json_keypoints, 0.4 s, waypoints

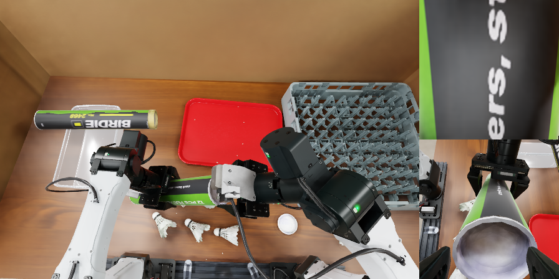R 184 20 382, 7 70 -71, 100 -3 8, 60. L 209 147 212, -8 -56 -82, 99 -15 1, 67. Camera 75 54 891, 41 0 -91, 3 -100 1
{"right": {"points": [174.7, -64.2, 466.9, 144.0, 21.2, 378.8, 223.4, 19.1, 385.2]}, "left": {"points": [219.3, 214.3, 310.6, 252.4, 140.1, 212.1, 166.3, 153.5, 211.6]}}

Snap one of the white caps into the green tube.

{"right": {"points": [169.7, -70.7, 482.7, 142.9, 18.3, 397.0, 222.1, 15.5, 406.5]}, "left": {"points": [220.2, 220.0, 306.7, 232.7, 160.4, 200.8, 187.2, 167.9, 201.2]}}
